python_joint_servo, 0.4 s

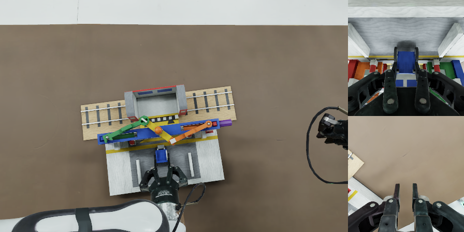R joints 92 -50 -66 -114 -43 88 73, 494 -384 259, 0 0 -100, -59 -81 0, 20. L joints 33 49 -101 -137 97 97 63, 422 42 114, 69 9 -72, -13 99 0, 37. Camera 454 15 873, 15 -1 -99, 0 -100 1
right.servo_j([1.611, -0.871, -1.148, -1.996, -0.756, 1.542, 1.277])
right.gripper.move(0.020)
left.servo_j([0.575, 0.855, -1.756, -2.400, 1.688, 1.687, 1.101])
left.gripper.move(0.037)

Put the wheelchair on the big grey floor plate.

right.gripper.move(0.019)
left.servo_j([0.560, 0.837, -1.743, -2.379, 1.695, 1.689, 1.102])
left.gripper.move(0.000)
